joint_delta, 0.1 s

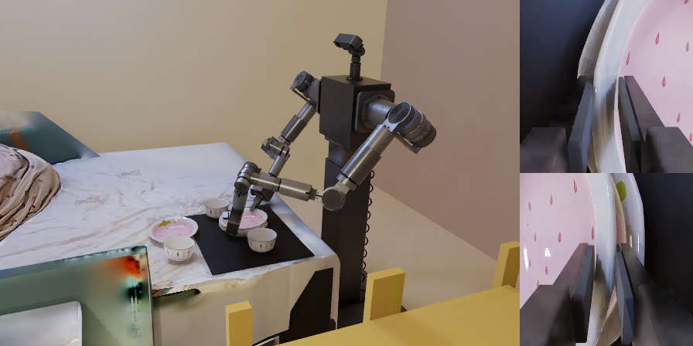R joints 126 -81 -140 -103 12 81 103, 431 -61 64, 62 27 -73, -50 -59 -64, 9. L joints -128 -93 129 -66 -50 81 -7, 561 83 66, -6 -56 -83, -49 -71 51, 11. Camera 1038 1674 905, -32 -88 -34, -94 35 0

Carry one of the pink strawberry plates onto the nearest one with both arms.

R500500500500500500500491 L500500500500500500500489
